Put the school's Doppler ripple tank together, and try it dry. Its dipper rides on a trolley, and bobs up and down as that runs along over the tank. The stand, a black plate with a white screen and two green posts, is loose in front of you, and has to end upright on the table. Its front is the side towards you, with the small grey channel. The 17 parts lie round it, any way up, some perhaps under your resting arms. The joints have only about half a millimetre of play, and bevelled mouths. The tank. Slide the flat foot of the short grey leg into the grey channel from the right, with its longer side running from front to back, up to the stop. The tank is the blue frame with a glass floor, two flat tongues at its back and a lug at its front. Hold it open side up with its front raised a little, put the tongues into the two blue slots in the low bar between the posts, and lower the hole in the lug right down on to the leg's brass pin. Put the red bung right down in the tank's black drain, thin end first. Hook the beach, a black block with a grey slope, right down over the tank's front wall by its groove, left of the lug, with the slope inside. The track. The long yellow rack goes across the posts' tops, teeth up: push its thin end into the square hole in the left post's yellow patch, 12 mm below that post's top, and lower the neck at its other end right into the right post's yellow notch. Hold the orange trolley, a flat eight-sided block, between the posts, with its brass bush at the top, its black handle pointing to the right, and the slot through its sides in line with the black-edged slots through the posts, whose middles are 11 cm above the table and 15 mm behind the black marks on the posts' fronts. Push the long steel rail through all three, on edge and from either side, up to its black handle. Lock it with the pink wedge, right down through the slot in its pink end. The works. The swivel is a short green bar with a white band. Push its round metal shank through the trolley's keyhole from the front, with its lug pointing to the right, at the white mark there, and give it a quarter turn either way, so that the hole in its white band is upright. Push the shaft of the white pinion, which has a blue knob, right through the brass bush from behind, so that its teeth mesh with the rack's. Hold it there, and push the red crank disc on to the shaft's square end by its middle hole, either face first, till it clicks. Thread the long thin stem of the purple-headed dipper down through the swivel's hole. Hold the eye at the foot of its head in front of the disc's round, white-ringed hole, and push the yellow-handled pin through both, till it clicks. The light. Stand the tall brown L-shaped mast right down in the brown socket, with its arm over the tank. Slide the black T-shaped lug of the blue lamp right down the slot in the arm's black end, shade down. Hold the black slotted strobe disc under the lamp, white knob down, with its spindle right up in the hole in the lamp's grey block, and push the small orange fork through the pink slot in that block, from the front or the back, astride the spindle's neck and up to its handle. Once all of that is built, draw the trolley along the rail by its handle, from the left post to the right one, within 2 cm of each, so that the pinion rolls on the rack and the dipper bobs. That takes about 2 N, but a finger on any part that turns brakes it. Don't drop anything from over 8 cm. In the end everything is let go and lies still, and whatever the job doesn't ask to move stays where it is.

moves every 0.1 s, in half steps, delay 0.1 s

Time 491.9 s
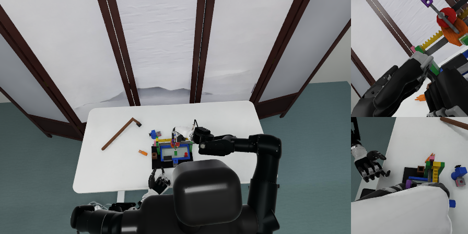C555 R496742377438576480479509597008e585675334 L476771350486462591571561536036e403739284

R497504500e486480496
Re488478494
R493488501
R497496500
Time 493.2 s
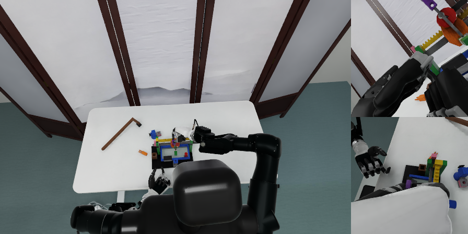C555 R496745377440576476474510596008e584673333 L476771350486462591571561536036e403739284

hold
hold
hold
hold
R501500502
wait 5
R501502502
R501506502
R501510502
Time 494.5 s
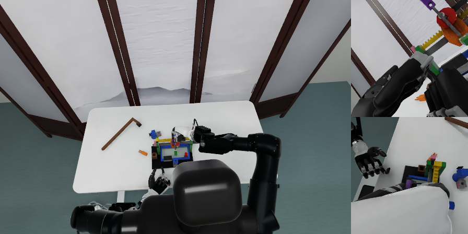C555 R496744377440576476473509596008e583672333 L476771350486462591571561536036e403739284

R502512499
R502510499e489492499
R500510497e487490497
R493500498
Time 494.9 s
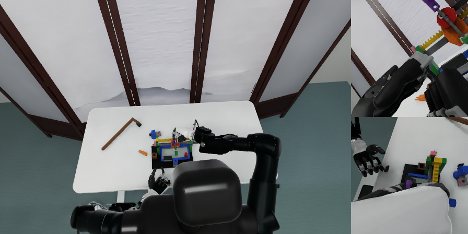C555 R497746378439576476474509596008e583672333 L476771350486462591571561536036e403739284

R496502498
hold
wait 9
R503506500
R506514501501498502496
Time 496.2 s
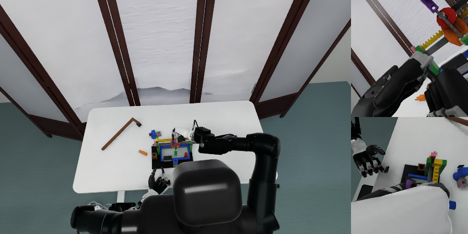C555 R496747378440576476473509596008e582672333 L476771350486462591571561536036e403739284

R504518499
R504516499
R502514499501500502496
R502514499500500500496
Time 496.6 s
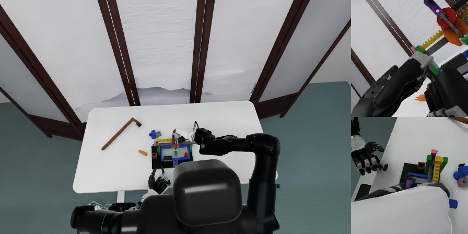C555 R497749378439576476472508596008e582673334 L476771350486462591571561536036e403739284

R501514502496500498496
R501512504
R500506503
hold
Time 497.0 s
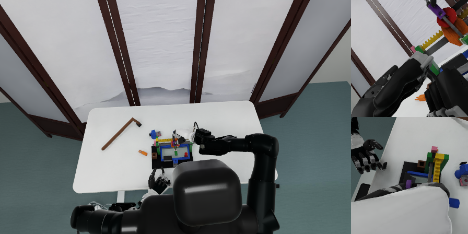C555 R497752378439576475472509596008e582674334 L476771350486462591571561536036e403739284

hold
hold
L514492499509508508493
L529486497518518516493
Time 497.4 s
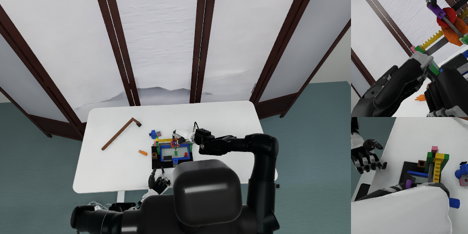C555 R497752378440576475472509596008e582675334 L477770350488460591570561536036e403739285

L544482497530528530500
L556478496540534540500
L553480495543534540500
L552482494544534539500
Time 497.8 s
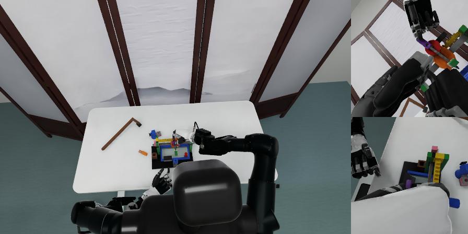C555 R497752378440576475472509596008e582675334 L487766348517441579564568537035e403737289

L548488492546532540500
L542492491548530540500
L538494490550528539500
L534496491552528538500
